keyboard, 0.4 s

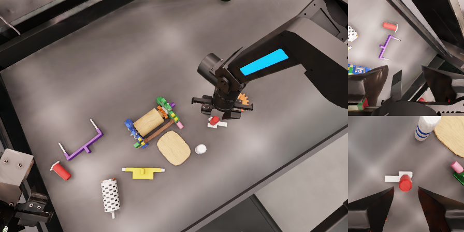R 129 686 133, -4 97 -26, -99 0 15, 39. L -321 455 -52, -32 89 33, -86 -42 29, 63. Camera 767, -1 98 19, 100 1 0

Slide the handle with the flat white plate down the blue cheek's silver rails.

R> a2 f19 s6 L> x1
